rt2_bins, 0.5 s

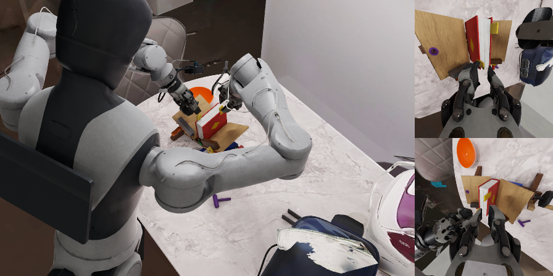R 512 -83 243, 24 46 -86, -13 -86 -49, 14. L 462 0 216, 20 -55 -81, -28 -82 49, 15. Camera -613 -669 1398, 60 35 -72, 50 -87 0

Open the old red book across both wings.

0 130 133 119 130 129 125 226 128 128 128 128 128 128 225
